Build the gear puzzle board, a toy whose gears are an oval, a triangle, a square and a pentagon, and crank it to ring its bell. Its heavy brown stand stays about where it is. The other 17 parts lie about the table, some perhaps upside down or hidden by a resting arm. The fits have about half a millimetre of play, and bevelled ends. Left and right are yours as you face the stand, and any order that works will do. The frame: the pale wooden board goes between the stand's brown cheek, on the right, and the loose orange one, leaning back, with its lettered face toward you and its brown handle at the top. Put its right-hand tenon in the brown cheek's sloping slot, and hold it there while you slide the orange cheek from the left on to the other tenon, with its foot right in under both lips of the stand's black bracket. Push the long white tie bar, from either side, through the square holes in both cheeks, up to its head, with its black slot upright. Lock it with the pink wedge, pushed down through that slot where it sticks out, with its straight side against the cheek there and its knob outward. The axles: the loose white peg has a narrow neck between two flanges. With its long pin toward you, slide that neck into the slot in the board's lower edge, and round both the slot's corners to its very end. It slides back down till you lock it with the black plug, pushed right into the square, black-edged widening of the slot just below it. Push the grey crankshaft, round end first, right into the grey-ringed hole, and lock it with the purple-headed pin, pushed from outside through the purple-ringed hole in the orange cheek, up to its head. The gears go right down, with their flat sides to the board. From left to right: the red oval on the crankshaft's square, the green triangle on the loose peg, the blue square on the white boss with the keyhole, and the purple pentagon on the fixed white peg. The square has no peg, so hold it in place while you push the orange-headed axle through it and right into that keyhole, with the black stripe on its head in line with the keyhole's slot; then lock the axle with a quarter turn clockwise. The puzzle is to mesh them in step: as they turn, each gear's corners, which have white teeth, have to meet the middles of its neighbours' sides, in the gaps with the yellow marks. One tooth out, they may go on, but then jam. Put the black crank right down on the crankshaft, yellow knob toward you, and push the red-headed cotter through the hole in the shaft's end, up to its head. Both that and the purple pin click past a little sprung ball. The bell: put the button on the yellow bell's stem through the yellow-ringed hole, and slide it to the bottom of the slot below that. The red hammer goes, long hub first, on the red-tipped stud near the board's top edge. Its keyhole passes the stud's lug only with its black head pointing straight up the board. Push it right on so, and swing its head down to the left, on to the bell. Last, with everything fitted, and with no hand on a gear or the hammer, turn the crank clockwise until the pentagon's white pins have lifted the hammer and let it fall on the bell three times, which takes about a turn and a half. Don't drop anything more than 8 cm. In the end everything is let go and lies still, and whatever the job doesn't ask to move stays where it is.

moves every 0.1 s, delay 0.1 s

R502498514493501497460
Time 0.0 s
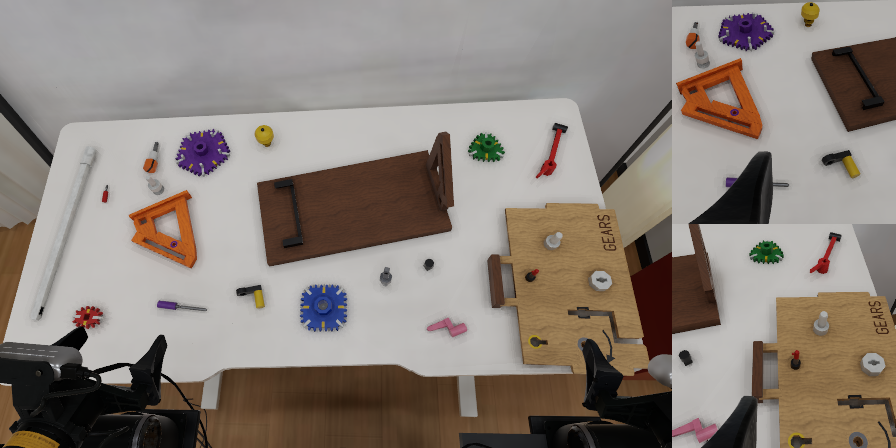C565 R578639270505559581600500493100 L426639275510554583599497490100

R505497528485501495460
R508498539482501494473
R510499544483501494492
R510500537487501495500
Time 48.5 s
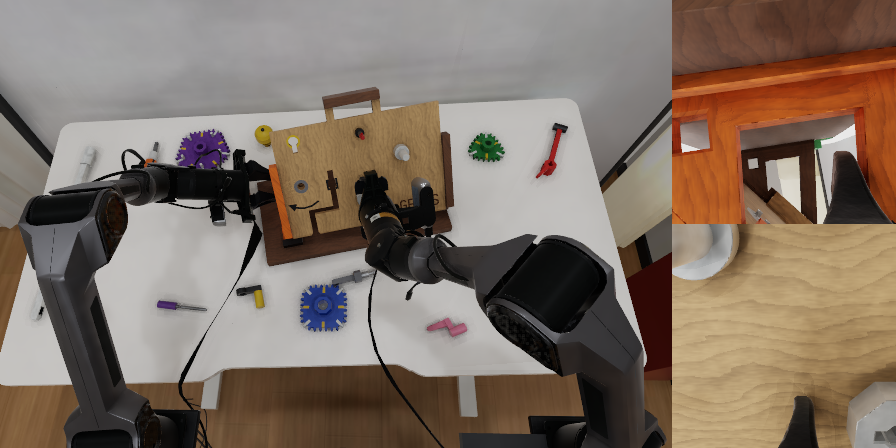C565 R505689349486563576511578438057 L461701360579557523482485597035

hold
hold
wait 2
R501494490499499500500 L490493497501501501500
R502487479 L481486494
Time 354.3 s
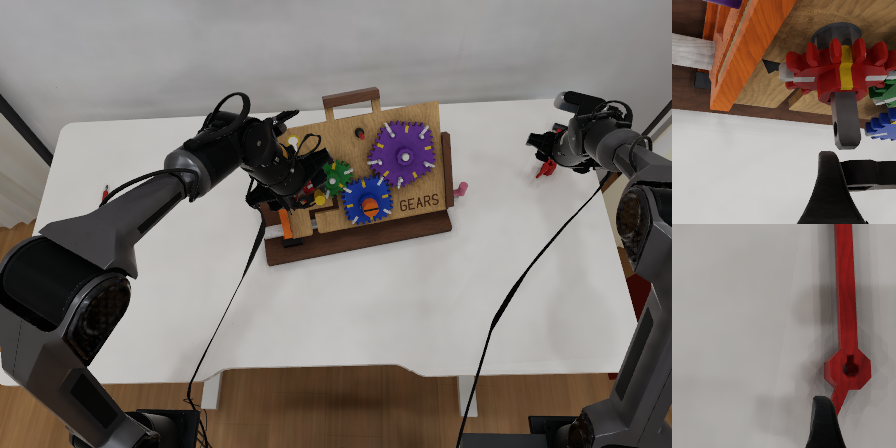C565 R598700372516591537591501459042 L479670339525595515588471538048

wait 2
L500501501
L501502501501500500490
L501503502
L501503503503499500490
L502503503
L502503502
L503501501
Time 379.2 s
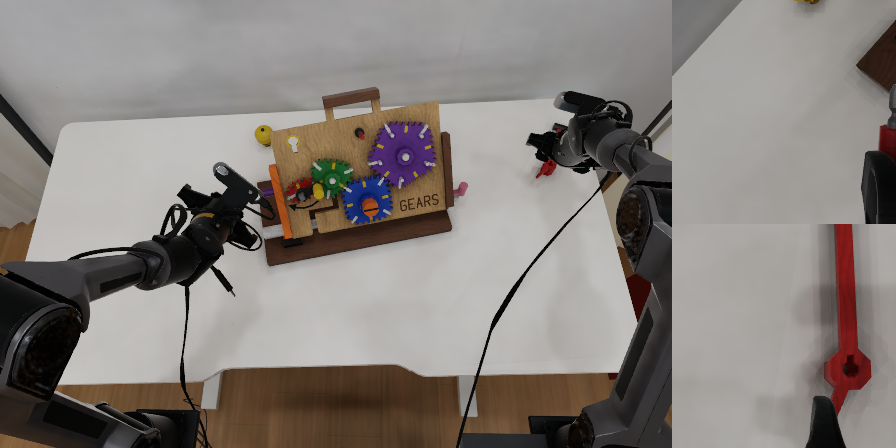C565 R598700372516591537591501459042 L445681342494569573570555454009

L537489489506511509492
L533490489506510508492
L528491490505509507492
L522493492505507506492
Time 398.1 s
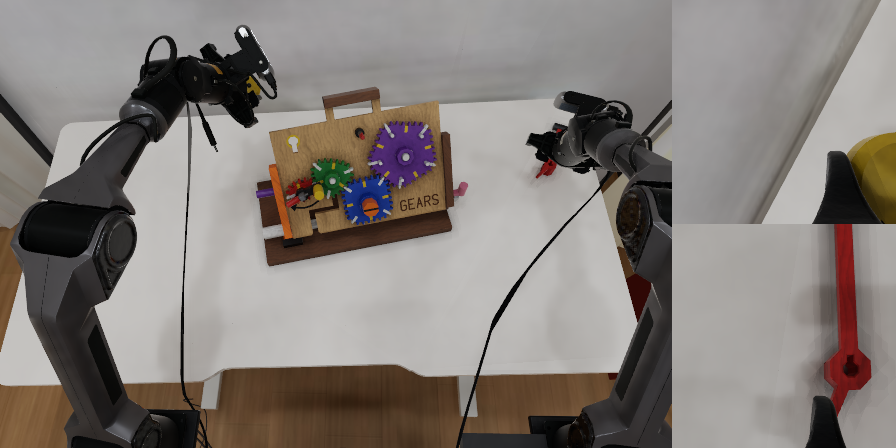C565 R598700372516591537591501459042 L454658388522575562541551424040

L512463472513516514490
L511465470513517514490
L512470469512517514490
L513475468512517514490
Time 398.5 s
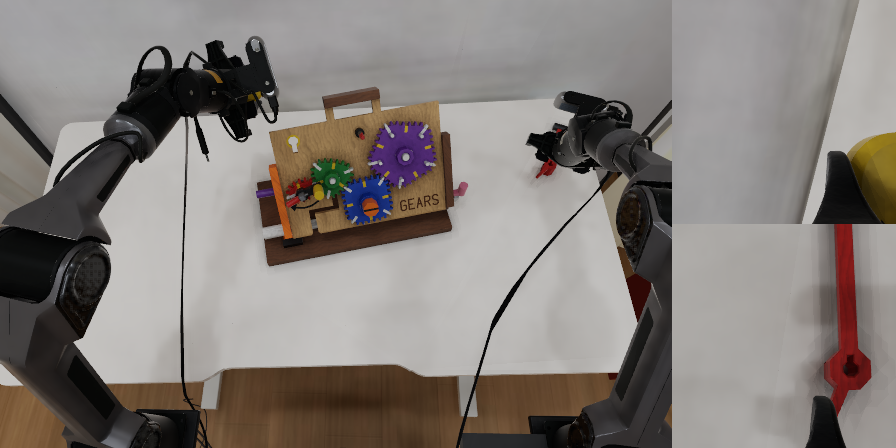C565 R598700372516591537591501459042 L458649377524572566517563425040

L516483468510518513490
L518489468509518513490
L521499469507518513490
L524506470505518512490
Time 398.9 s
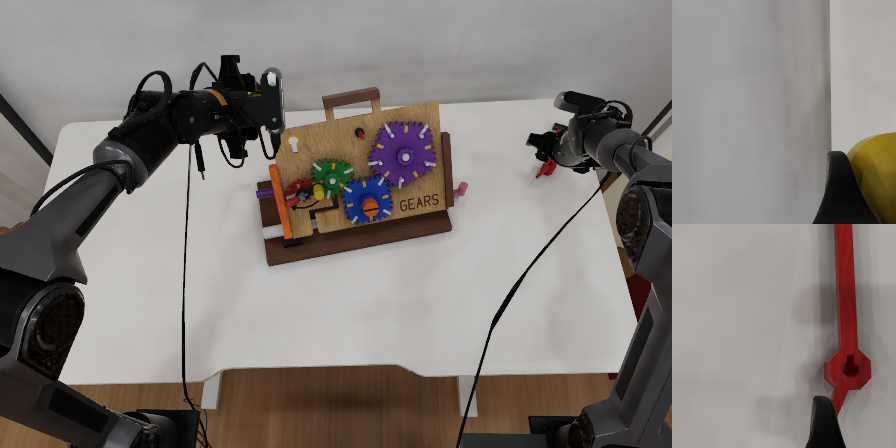C565 R598700372516591537591501459042 L464647365527571565492569428040

L518506480504513509490
L516509484503512507490
L515510487503510506490
L515511488503510505490
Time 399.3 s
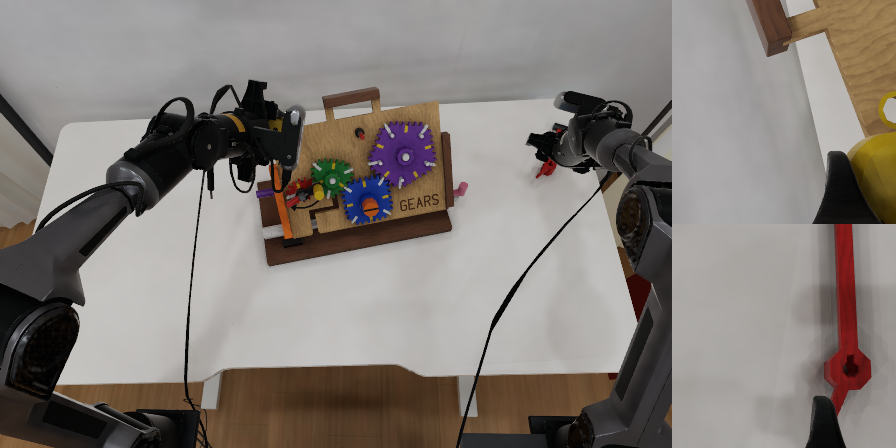C565 R598700372516591537591501459042 L469652358530573561474568431040

L514510489502509504490
L508505494503506503490
L506505499502504502490
L504507502502503501490
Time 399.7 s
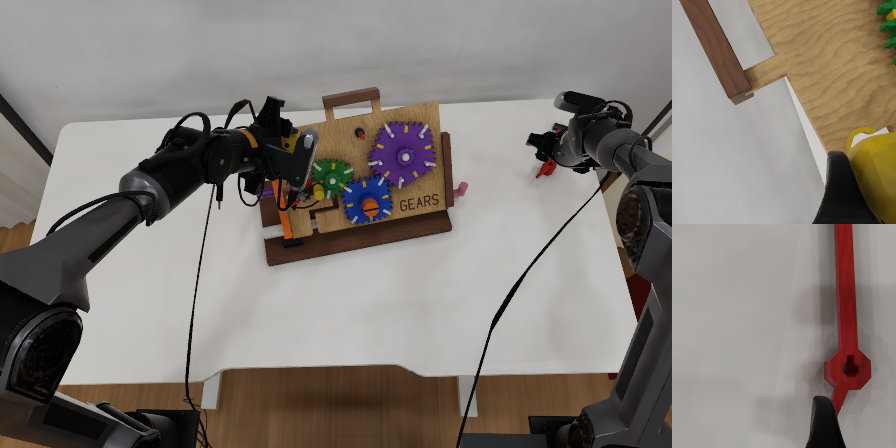C565 R598700372516591537591501459042 L473655355531575559466567434040

L503508503502503501490
L503509503501503501490
L503509503
L503509503501502500490
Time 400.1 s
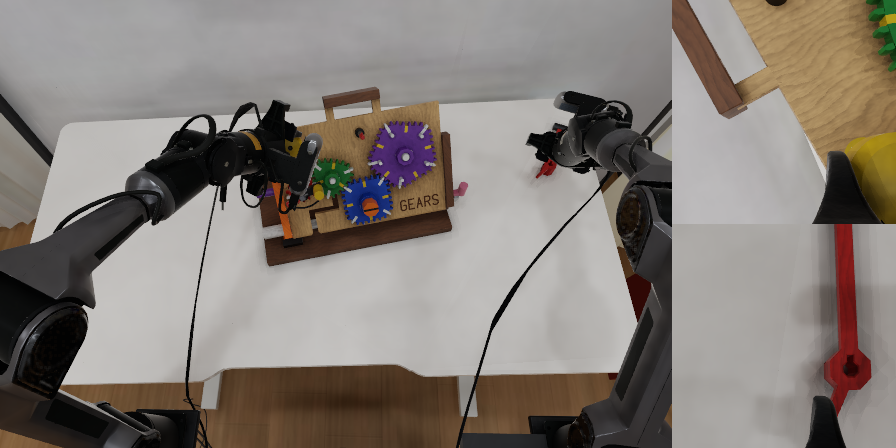C565 R598700372516591537591501459042 L474658355532575558461566436040

L503508504
L502506503501502500490
L501504502
L500502502
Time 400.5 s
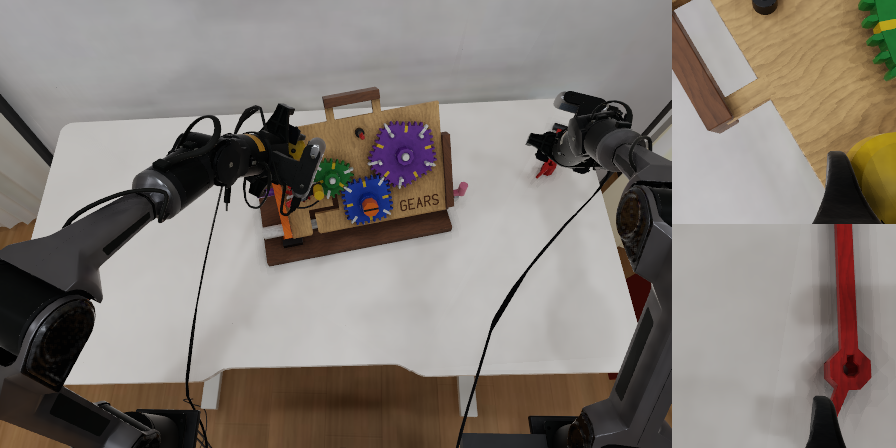C565 R598700372516591537591501459042 L474660356533575557459566437040

hold
hold
hold
hold
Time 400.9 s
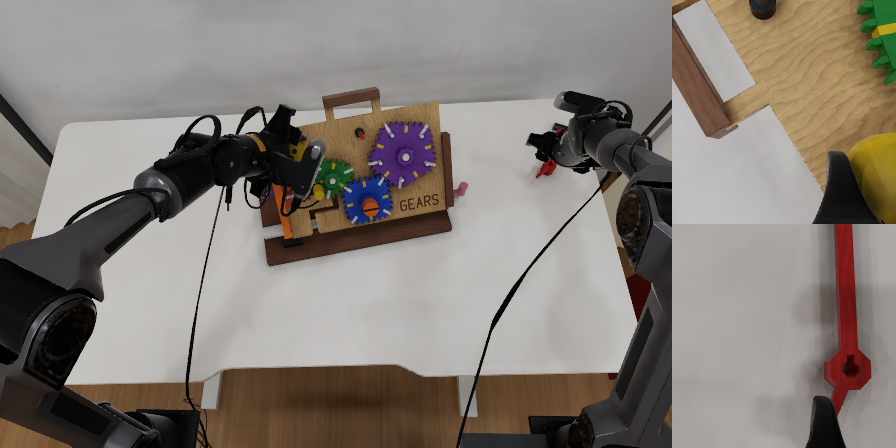C565 R598700372516591537591501459042 L475660356533575557459566437040

hold
hold
hold
hold
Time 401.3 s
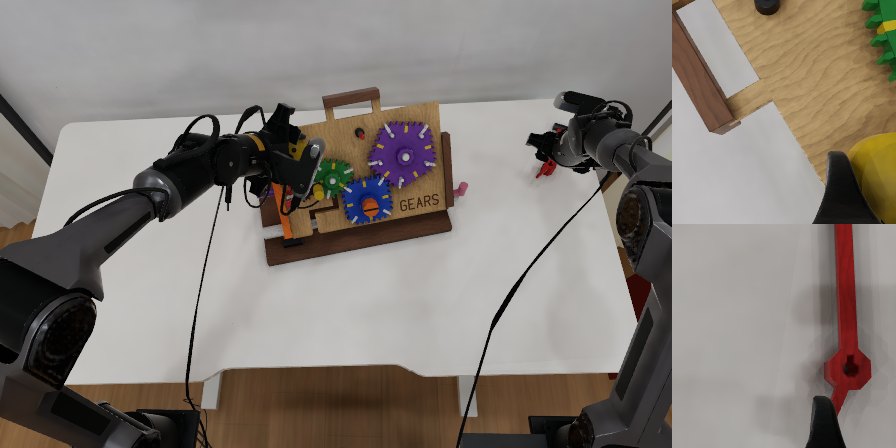C565 R598700372516591537591501459042 L474660356533575558460566437040

hold
hold
L500502501
L499503503
L499503502
L499501502
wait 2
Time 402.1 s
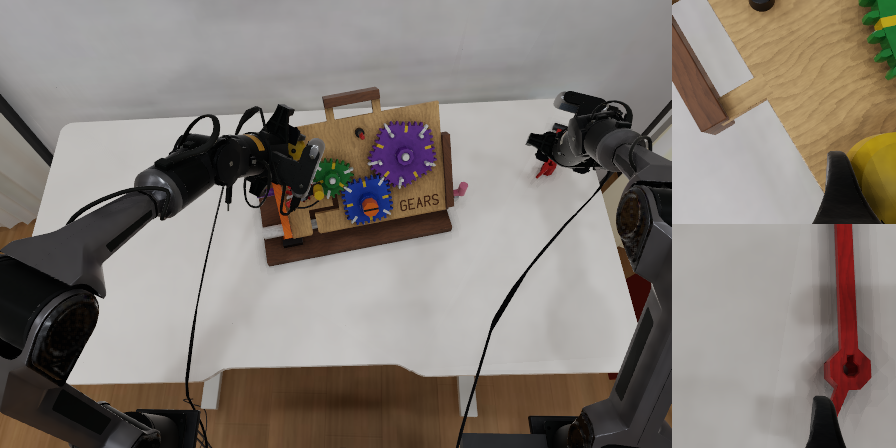C565 R598700372516591537591501459042 L474662357533575557460566437040

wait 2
L501499500
L502500500
L501500501
L500501502
L500501502
L500500503
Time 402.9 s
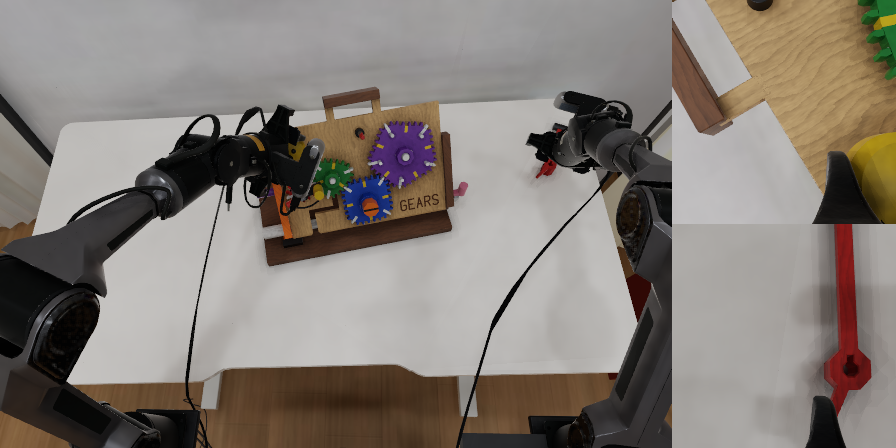C565 R598700372516591537591501459042 L474662357533575557459566437040

L500500503
L500501504
L500501504
L500502505
